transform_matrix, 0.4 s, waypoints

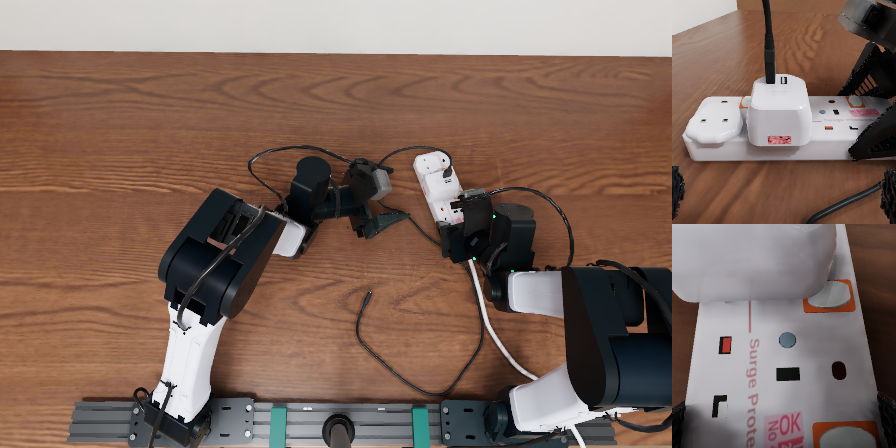R 362 -219 18, 71 21 -67, 28 -96 0, 69. L 396 -91 67, 23 -95 -19, -97 -24 0, 93. Camera 54 29 802, 36 -1 -93, 1 -100 2
right matrix: 0.645 0.279 0.711 0.362 0.189 -0.960 0.205 -0.219 0.740 0.002 -0.672 0.018; gripper: 0.069
left matrix: 0.040 -0.972 0.233 0.396 -0.185 -0.236 -0.954 -0.091 0.982 -0.005 -0.190 0.067; gripper: 0.093

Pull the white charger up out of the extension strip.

right matrix: 0.646 0.279 0.711 0.362 0.189 -0.960 0.206 -0.219 0.740 0.002 -0.673 0.018; gripper: 0.052
left matrix: 0.078 -0.960 0.270 0.422 -0.193 -0.280 -0.940 -0.160 0.978 0.021 -0.207 0.053
